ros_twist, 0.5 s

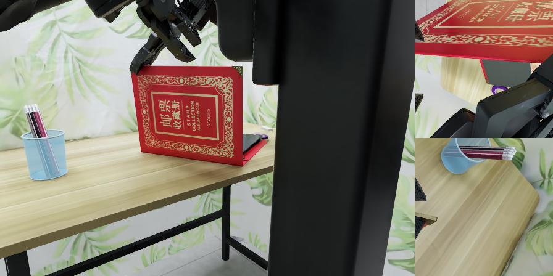R 316 119 250, 38 52 -77, 68 -72 -15, 17. L 157 45 296, 1 -73 -68, 43 -62 66, 55. Camera -480 479 269, 78 -58 -24, -60 -80 0

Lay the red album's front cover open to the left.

right_twist: {linear: {x: 0.000, y: 0.000, z: 0.000}, angular: {x: 0.00, y: 0.00, z: 0.00}}
right_gripper: {position: 0.013}
left_twist: {linear: {x: 0.008, y: -0.019, z: -0.075}, angular: {x: 0.01, y: 0.00, z: 0.01}}
left_gripper: {position: 0.049}
